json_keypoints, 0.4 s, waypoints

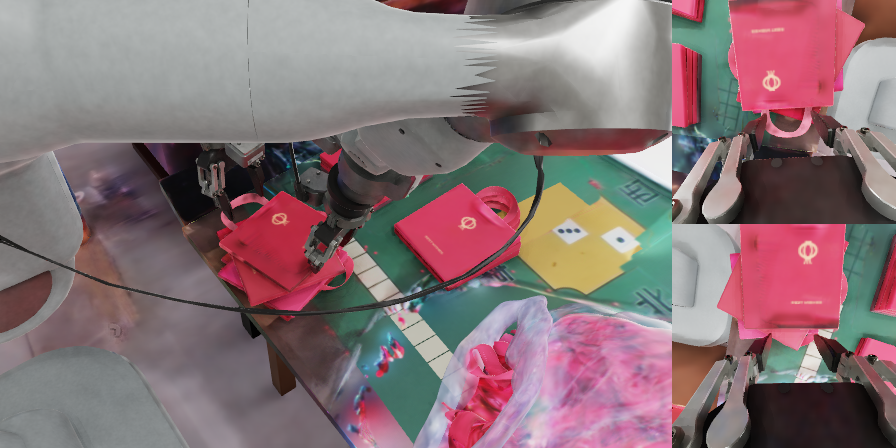R 359 -84 76, -3 26 -96, 96 26 4, 62. L 315 81 75, 8 -19 -98, -96 -27 -3, 61. Camera 20 -568 778, 40 55 -73, 81 -59 0
{"right": {"points": [362.9, -115.1, 192.0, 319.7, -94.1, 74.7, 398.4, -72.9, 77.8]}, "left": {"points": [304.7, 103.8, 192.6, 275.5, 70.6, 73.9, 353.6, 92.2, 76.4]}}

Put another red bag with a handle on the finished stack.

{"right": {"points": [361.1, -110.6, 174.6, 318.1, -89.8, 57.4, 395.8, -68.9, 60.3]}, "left": {"points": [306.0, 100.2, 175.6, 276.8, 67.4, 56.9, 354.7, 88.9, 59.3]}}
